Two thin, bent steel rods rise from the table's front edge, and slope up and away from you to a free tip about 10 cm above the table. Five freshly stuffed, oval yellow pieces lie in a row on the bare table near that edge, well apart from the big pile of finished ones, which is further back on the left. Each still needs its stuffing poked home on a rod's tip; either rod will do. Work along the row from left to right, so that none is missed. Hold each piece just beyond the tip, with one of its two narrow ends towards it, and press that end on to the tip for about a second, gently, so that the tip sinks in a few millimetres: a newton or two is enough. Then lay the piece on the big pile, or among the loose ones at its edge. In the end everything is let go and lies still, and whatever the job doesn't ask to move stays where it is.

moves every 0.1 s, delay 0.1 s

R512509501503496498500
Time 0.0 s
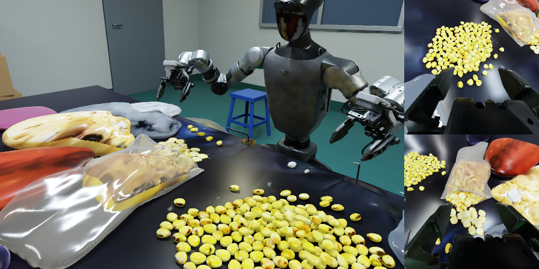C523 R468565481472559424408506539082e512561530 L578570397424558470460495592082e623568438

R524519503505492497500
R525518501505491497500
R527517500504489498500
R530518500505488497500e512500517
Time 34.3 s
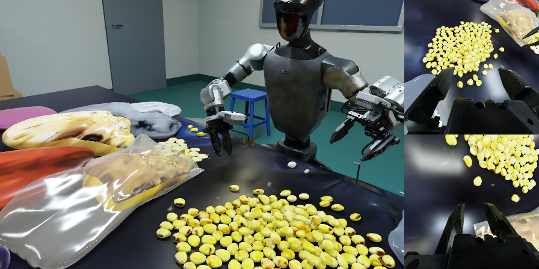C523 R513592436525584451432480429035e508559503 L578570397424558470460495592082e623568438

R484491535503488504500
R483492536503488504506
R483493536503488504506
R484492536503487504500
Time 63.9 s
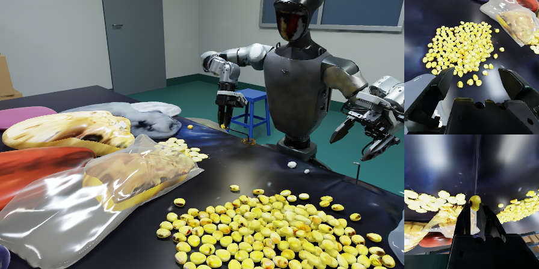C523 R515585471490595470572486432014e503539528 L578570397424558470460495592082e623568438

R503503505
R501502503
R500501502
R500501503
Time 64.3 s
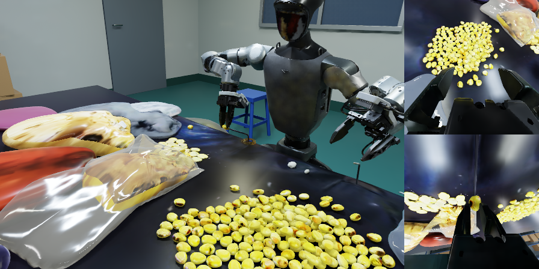C523 R516585472489595469572486432014e503539529 L578570397424558470460495592082e623568438

R500501503
R500501502
R500501502
R500501502
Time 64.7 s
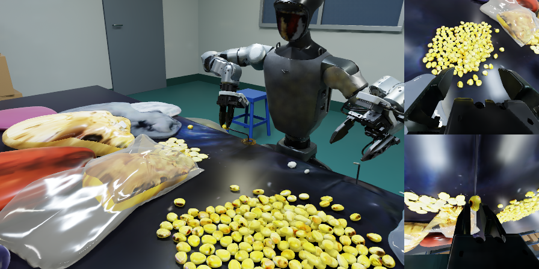C523 R516585472490594469572486432014e503539529 L578570397424558470460495592082e623568438

hold
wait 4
R493496493499504497500
R487492484498507494500
R487492475496513490500
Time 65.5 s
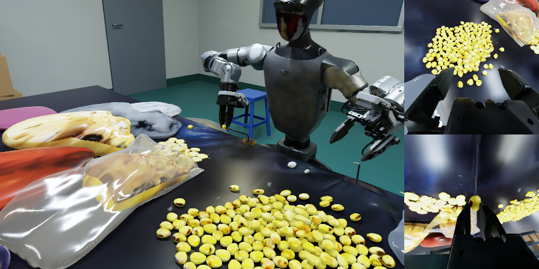C523 R514585471490595470571485431014e503539529 L578570397424558470460495592082e623568438

R492494470494517487500
R496498470494520486500
R498499469493520486500
R500500469493520486500
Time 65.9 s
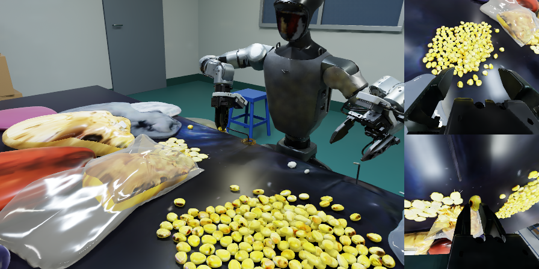C523 R513584461499594466550471419014e502543522 L578570397424558470460495592082e623568438

R501501468493520486500
R501500468493520486500e499509481
R500500468493520487500e500508481
R500500468493520487500
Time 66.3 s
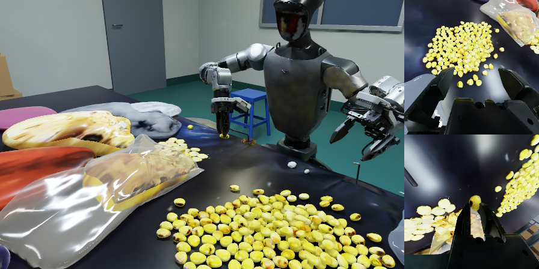C523 R514586451506592460525460412014e502549516 L578570397424558470460495592082e623568438

R501501468492521486500
R499499468492521487500
R499499467492521487500
R500499467493520487500
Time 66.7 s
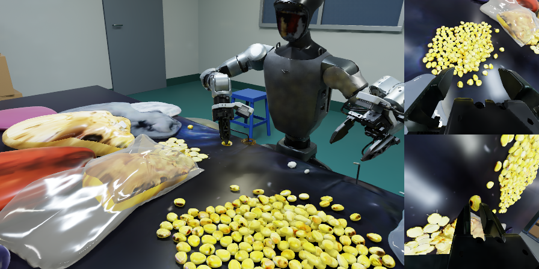C523 R516588443511588454500454411014e504553511 L578570397424558470460495592082e623568438

R499498467492520488500
R498497467492520488500
R497496466492521488500
R498496466492521488500
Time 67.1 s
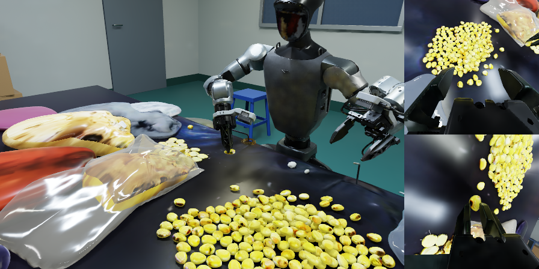C523 R517590432514583446468452418014e508559503 L578570397424558470460495592082e623568438

R497496466492521488500
R498495466492520488500
R497495467492521488500
R498496467492521488500
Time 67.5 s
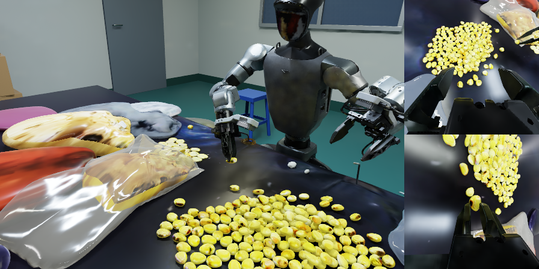C523 R518592422513577438442455432014e513563496 L578570397424558470460495592082e623568438

R499496467492520488500
R498496468492520488500
R498497468493520488500
R498499469493520488500
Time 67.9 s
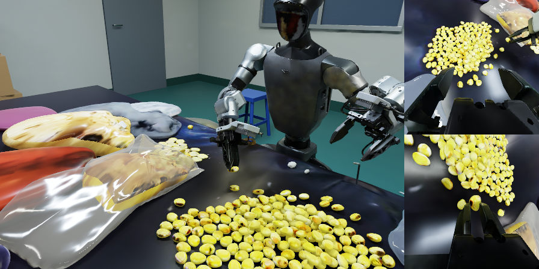C523 R518593412509571430421462452014e520565488 L578570397424558470460495592082e623568438

R500500468493519488500
R500504472493518489500
R499505476494516491500
R499503481494512493500
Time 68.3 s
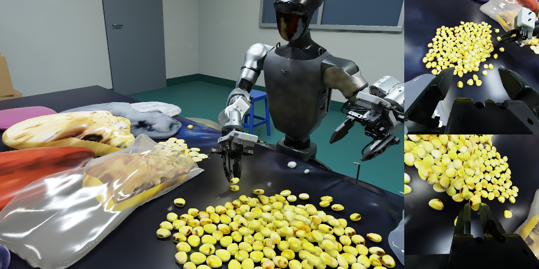C523 R518597404502567426407474474014e527564482 L578570397424558470460495592082e623568438

R500501484495508496500
R503499485495505498500
R505498486496503499500
R505497487496502499500
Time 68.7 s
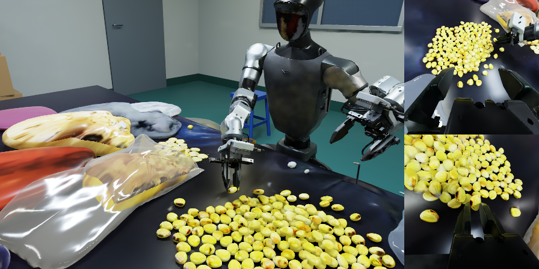C523 R517601401499565424403479484014e530563479 L578570397424558470460495592082e623568438

R505496487496501499500
R506496487496501500500
R506496486496501500500
R506494489497500501500
